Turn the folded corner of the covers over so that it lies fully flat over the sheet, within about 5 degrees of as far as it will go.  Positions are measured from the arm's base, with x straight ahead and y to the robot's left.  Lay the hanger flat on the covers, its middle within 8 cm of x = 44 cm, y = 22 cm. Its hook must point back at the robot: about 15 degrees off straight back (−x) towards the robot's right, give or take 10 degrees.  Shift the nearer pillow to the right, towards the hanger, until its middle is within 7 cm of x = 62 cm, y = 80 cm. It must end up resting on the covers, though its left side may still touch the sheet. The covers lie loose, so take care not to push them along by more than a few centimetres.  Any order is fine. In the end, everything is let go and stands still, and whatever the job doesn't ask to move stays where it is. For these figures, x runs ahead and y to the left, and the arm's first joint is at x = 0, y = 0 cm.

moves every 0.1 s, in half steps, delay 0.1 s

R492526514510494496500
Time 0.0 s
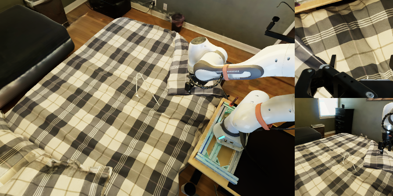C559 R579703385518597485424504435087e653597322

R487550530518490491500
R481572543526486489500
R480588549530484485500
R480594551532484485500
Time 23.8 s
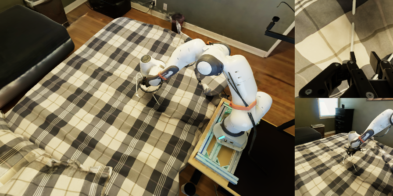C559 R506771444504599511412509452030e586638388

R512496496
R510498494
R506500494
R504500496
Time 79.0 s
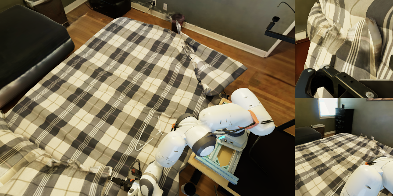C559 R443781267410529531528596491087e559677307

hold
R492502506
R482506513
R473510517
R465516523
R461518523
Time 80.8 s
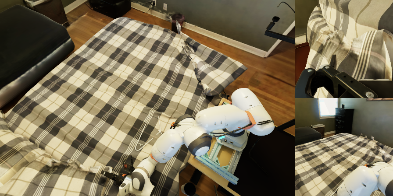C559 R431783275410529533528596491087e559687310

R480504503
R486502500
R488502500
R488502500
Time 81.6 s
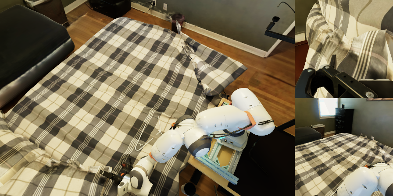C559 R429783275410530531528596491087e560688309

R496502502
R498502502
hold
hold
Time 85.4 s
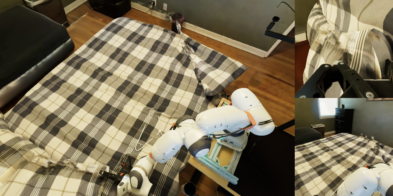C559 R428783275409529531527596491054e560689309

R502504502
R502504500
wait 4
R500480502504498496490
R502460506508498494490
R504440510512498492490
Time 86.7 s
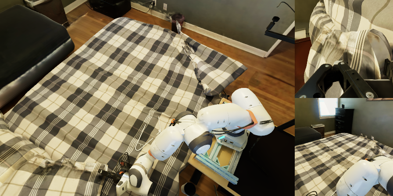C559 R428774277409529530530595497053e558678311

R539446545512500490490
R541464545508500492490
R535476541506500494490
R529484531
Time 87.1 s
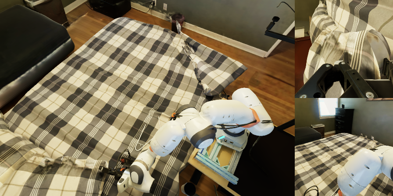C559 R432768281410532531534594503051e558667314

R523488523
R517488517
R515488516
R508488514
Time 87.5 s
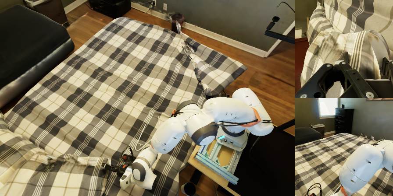C559 R435767285411533531536593504050e558661316

R504488510
R500488506
R496488502
R496488500
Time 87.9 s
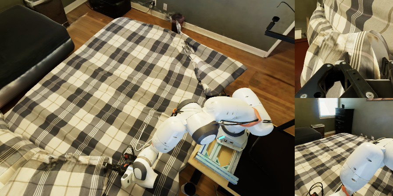C559 R437767286411533532536593504049e558660317

R494488500
R494490500
R494490498
R496492494
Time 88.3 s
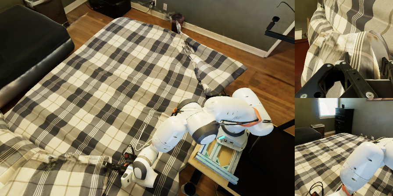C559 R437767287411533532536593504048e558659317

R498494492
R498496492
R498498492
R496498494
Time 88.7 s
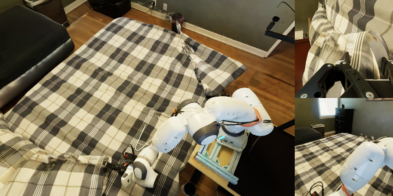C559 R437766287411532532535594504048e558659316

R496500498
hold
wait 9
R500504498
R500504498
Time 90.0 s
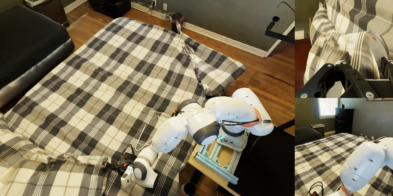C559 R436765287410532531534594503047e558659316

R516504513500498498490
R529506525
R539506535500496498490
R539504531
R543498533502494498490
R543494531502494498490
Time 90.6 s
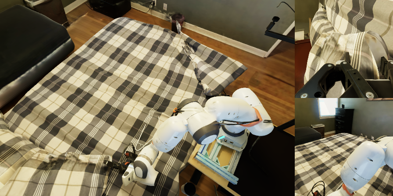C559 R438766289410532531534594502047e559658317

R543494531504494498490
R543494529504494498490
R543494527504496498490
R541494527504496498490
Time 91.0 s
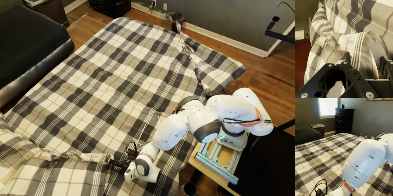C559 R440767292410532530534594502046e559655318

R541492525504496498490
R539492523504496498490
R535492519
R529492515
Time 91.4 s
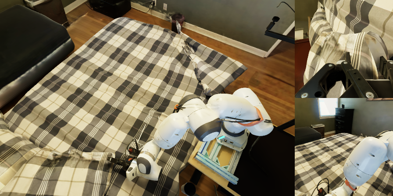C559 R442767294410532529535594502045e559653318

R526492513
R524492511
R522494511
R518498509
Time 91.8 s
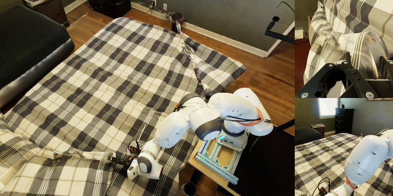C559 R444766295410533528535594503044e560651319

R514500506
R508502502
R502504498
R498504496
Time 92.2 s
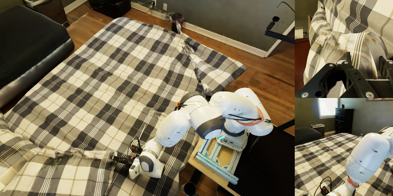C559 R446765296410533528535594504043e560649320

R496504496
R496504496
R496504496
R496504496
R496504496
R496504496
R496504496
R496504496
R508504508
R519504517
R527504525
R527502525
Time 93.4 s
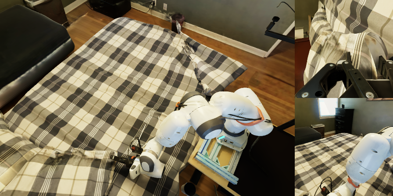C559 R447765296410532528535594505043e560649320

R529500529498498500490
R529494529
R529490529
R529488529
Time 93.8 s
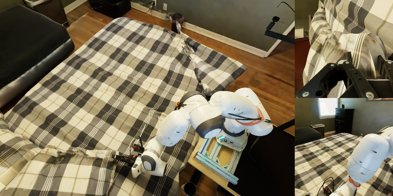C559 R449767298409532527534594505040e560648320

R529484529
R531486529
R529486529
R525488527
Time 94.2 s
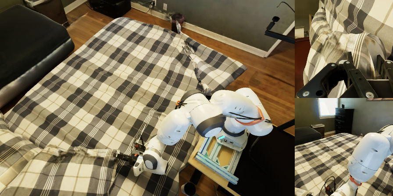C559 R451767300409531527534594506039e561647321

R521490525
R519490523
R517492521
R515492518
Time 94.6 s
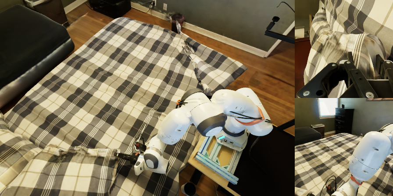C559 R452766301409531527534594505037e561646322

R512496512500500498463
R508498504500500498464
R502500500500500498465
R500502496500500498465
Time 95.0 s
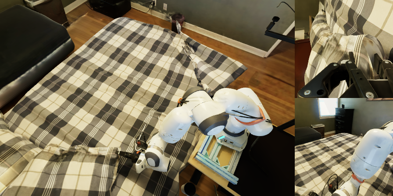C559 R454765303409532527534594505034e562643322

R496504496500500498466
R496504496
R496504496
R496504496
R496502496
R496502496
R496502496
R496508496498500500490
R494514496
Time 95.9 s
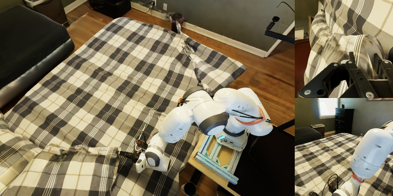C559 R455765303409532527535594505033e562643322

R494522498496500502490
R494530500494500502490
R492538500492500504490
R492544500492500504490
R490546500492500504490
R486546500492498506490
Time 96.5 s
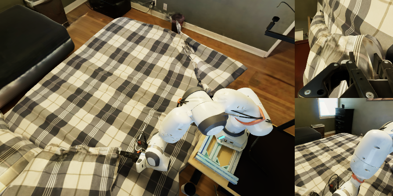C559 R455767304410533527535594502033e562644322

R480540499494498506515
R476536499496498506515
R478530497496498506515
R476526495496498506529
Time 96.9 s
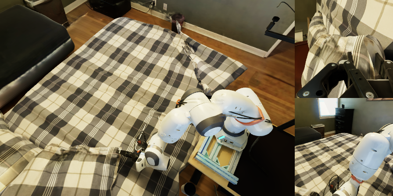C559 R454771305409533527534594500043e561647322

R474522497498496504520
R474520497498496504539
R476520499498496504529
R482520497498496504519
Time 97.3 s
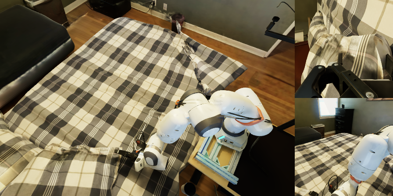C559 R452771305409532527533594500073e560649322

R486522496498498502510e492526494
R490522496e494524494
R490520496
R490516494
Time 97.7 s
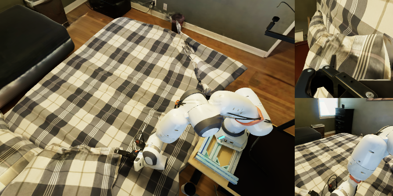C559 R451772306409532526533594499087e560649322

R492516494
R492514494
R494512496
R496506496
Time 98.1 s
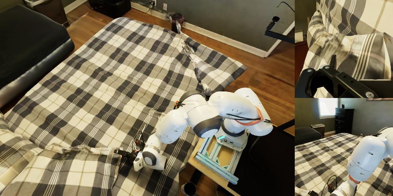C559 R450774305409532526533594499087e559651322

hold
hold
R502496502
R502496502
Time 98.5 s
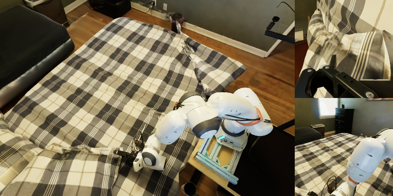C559 R450774305409532525532595499087e559652321

R504496502
R504496502
R504498502
R504498502
R504498502
R504498502
R504510500496494506500
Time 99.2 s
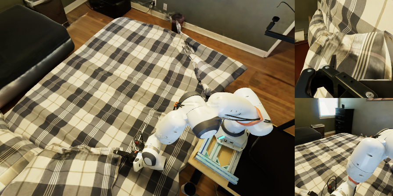C559 R449774305408531526532595499087e559652321

R502520500490488512500
R502522500490490510500
R494524502492494508500
R486518502494496504500e497522482
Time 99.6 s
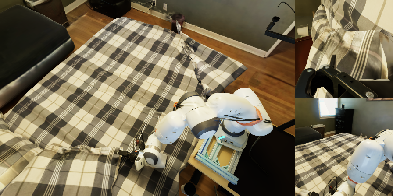C559 R450776304406527520527596497087e558654321

R478512499496498504500e499520478
R472508497
R470510491
R470512491
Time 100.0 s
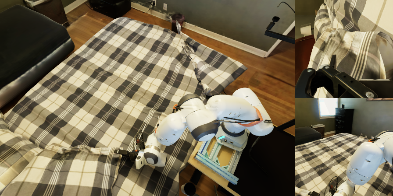C559 R449776305405525519524597496087e558656320

R472516497
R478516499e499518482
R484518499498500494500e501514482
R488516496498500494500
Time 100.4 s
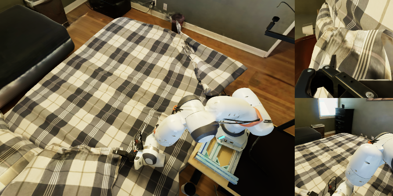C559 R446776305405523518523597496087e558657319

R490514496498500494500
R492514498498502494500
R492514500498502494500
R492512502498502494500
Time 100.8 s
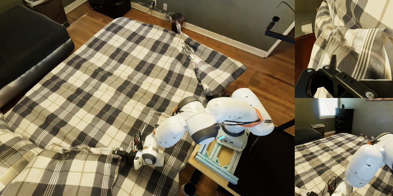C559 R446777304404524517524597497087e558658317

R496508502
R498506502
hold
hold
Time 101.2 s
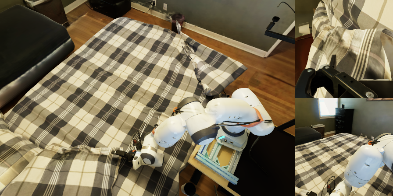C559 R445778304405526518526596495087e558658317

hold
hold
hold
R500498502502500500460
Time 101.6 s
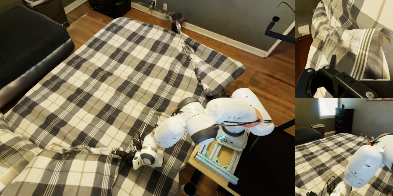C559 R445779304405526518526596495087e558659317

R502498500502500500460
R502498500502500500460
R500496500502500502460
R498494500502500502460
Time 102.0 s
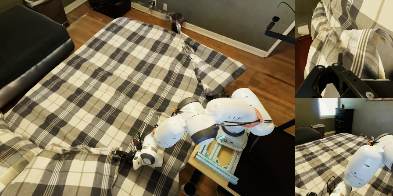C559 R445779304405527518526596495066e558659317

R498492500502500502460
R498492500502500502460
R498492500502500502460
R498492500
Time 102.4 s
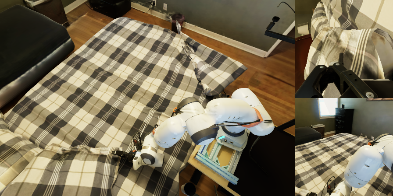C559 R445779304405527518526596495065e558659317

R498492500
R498492500
R500494500
R500494500
R500496500
hold
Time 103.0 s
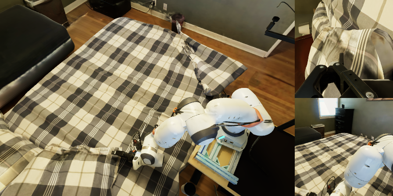C559 R445779304405526518526597496064e558659317

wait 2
R504476500504500498490
R506454502508500496490
R520440505510502494490
R536436513510502492490
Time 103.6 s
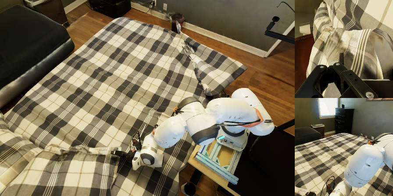C559 R444775304405525519525597499064e559657317

R559456522506504492490
R577478532502504492490
R571496534500504492490e522450489
R565514532496504496490e516470487
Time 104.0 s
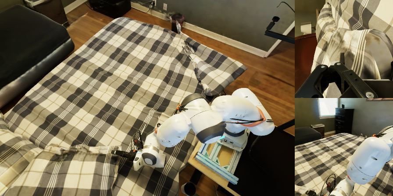C559 R448768304405525520527596504062e561649316

R561526530492504498490
R549528524492504498490
R541534523490504498490
R533536519490504498490
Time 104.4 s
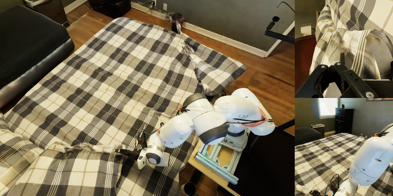C559 R453769306406525521526596503061e562647314

R529540517488502498490
R525538515488502498490
R522540513488502498490e498518488
R520542511488502498490e498522486
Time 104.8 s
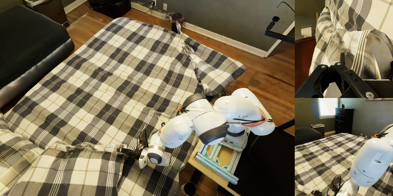C559 R455771308406525522526597501061e562648314

R518544509488500498490
R518546507488500498490
R518546507488500498490
R516542505490500498490
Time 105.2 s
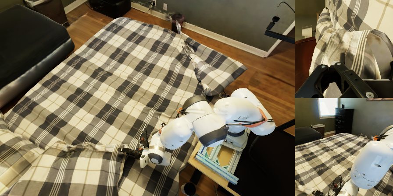C559 R456773308405524522525597500061e562649313

R512538506490500498490
R510534504490500498490
R510532504492500496490
R508530504492500496490
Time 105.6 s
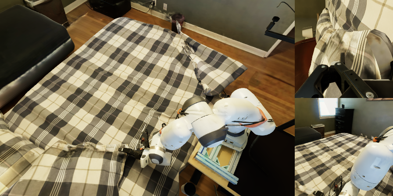C559 R457774309405524522524597499061e562650312

R508530504492500496490
R508528502492500496490
R506522500494498498490
R500514498
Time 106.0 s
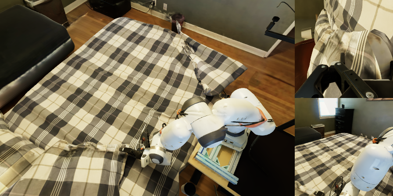C559 R458777309406525522525597496061e562651312

R496504496
R494498494
R494494494
R494494494
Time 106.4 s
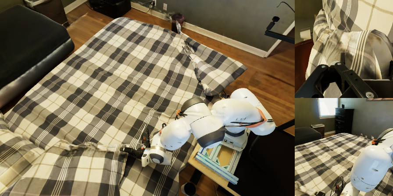C559 R459779310406526521525597495060e561652312

R494494494
R496494494
R496494494
R498496494
R498496496
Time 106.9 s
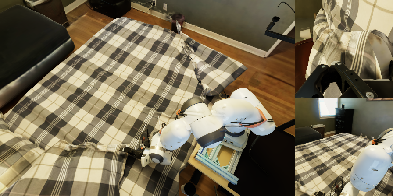C559 R458778310406526521525597495060e561652312

R500496496
R500496498
R500496498
R500496498
R496500498
R492504498
R492504498500500500527
R494504500500500500527
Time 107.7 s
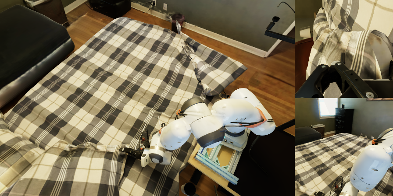C559 R457778309406526520525597495060e561652312

R496506500500502500527
R498506504500502500519
R500508506502502500510
R504512508
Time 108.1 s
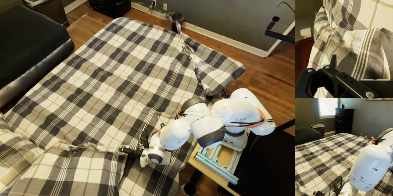C559 R456777308405525520525597495087e561652312

R506512508
R506512508
R504510508
R502506508
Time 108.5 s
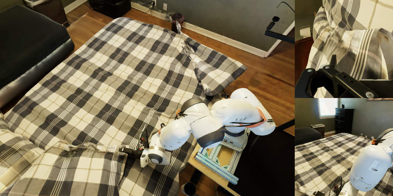C559 R457778308405526520525597496087e561652312

R500502506
R498498506
R516494495
R536492487
